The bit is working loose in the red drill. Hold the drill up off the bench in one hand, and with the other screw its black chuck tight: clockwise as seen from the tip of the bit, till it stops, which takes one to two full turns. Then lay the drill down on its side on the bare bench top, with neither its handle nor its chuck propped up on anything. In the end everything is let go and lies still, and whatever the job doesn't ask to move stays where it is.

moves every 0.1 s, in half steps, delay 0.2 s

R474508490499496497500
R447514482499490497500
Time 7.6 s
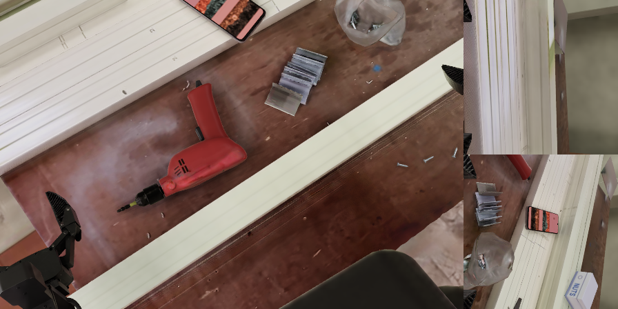C578 R574718341429556542553504585105e615695232 L411753288456529585589502546105e482709165

R408522466496478494500
R389530459495472490500e543476523
R373532453496464488495e554474549
R372538444493458484495
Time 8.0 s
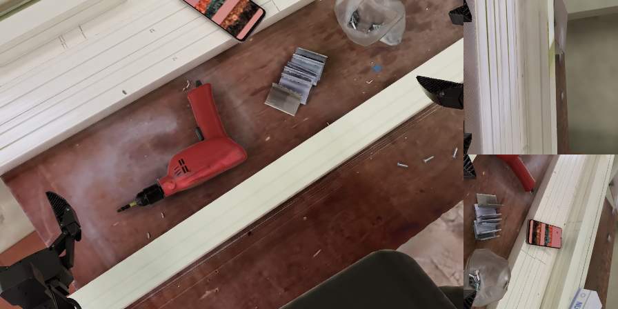C578 R559722337427560533543503590105e617694236 L411753288456529585589502546105e482709165

R368536447495454485493
R367532450498452484495
R369534451500450483495
R369534451501450481500
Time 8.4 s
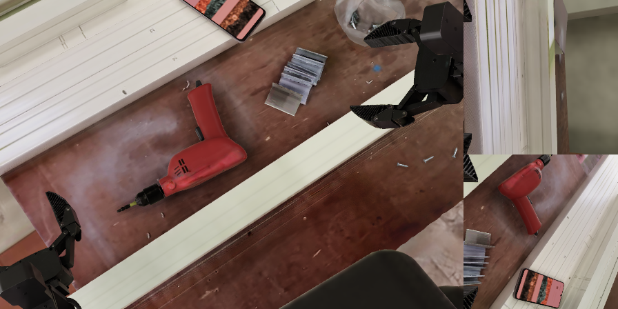C578 R534730327429569509515503599099e623692254 L411753288456529585589502546105e482709165

R371538452503450482500
R372538454505452482500
R377546457506456485500
R377550457506458485500
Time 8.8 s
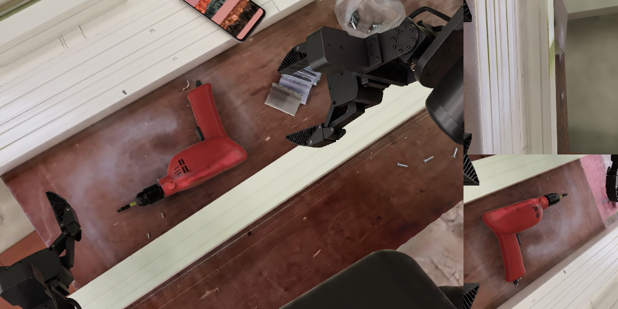C578 R509738318439578487482502598096e616692283 L411753288456529585589502546105e482709165

R393556461504464489495
R402556464505470491495
R431550473505482493495
R449538478501488496500
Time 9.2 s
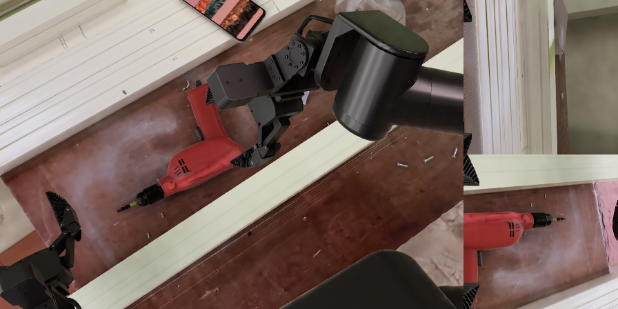C578 R488749311450584477459500591093e598694299 L411753288456529585589502546105e482709165

R476522491501494498500
R491508496
hold
hold
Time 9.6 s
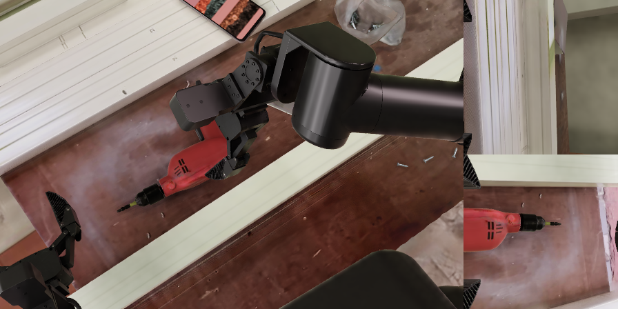C578 R482754308453585475454500589090e590697301 L411753288456529585589502546105e482709165

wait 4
R501528496
R504556491500502500500
R502590484
R493604480
R489590483
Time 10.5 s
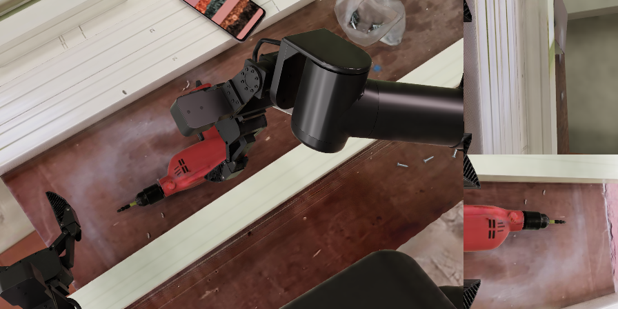C578 R481763307452584476454499589090e589698298 L411753288456529585589502546105e482709165

R491570486
R494536493498502499460
R501514496498502499460
R501502498500500500460
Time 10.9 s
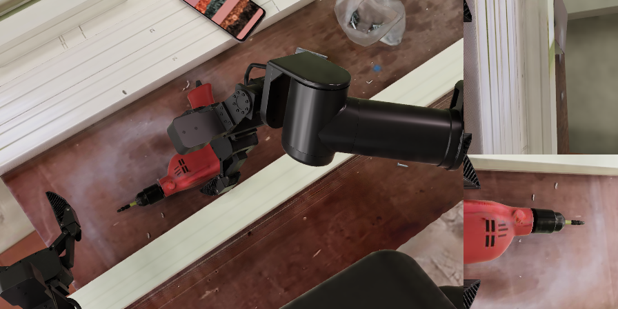C578 R479776305453585476455500589085e586702294 L411753288456529585589502546105e482709165

R500500500500500500460
R500500500500500500460
R500500500500500500460
R500500500500500500460
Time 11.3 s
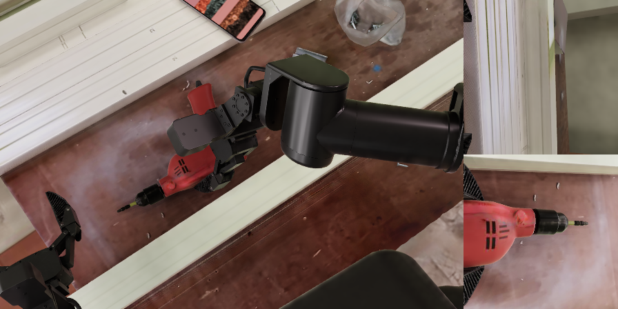C578 R479777305453585476455500589064e586702294 L411753288456529585589502546105e482709164

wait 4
R500484500 L517480489508502486500
R500468500 L533460481515504473500
R496440500 L548440469523506453490e500472438
R487418501 L558430462527506435490e493464429
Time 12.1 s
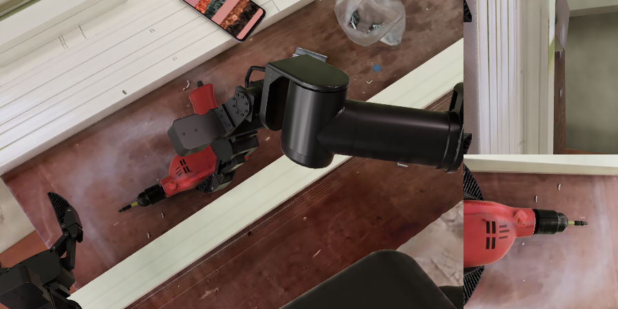C578 R481776305454586475456502590064e586702294 L414749287460529587589490544105e483707161

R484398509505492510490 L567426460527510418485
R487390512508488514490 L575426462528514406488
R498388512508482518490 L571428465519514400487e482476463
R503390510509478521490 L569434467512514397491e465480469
